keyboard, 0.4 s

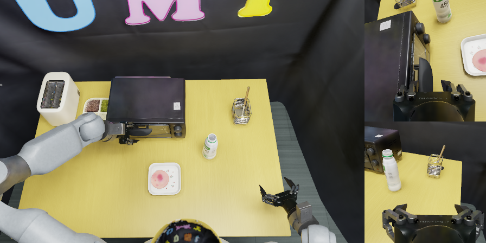R 336 1138 296, -22 56 80, 96 -3 29, 102. L -205 1145 502, 42 86 30, 0 33 -94, 50. Camera 1319, -1 90 44, 100 1 0

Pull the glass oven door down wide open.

R> a1 f1 L> f17 s36 i9 x1
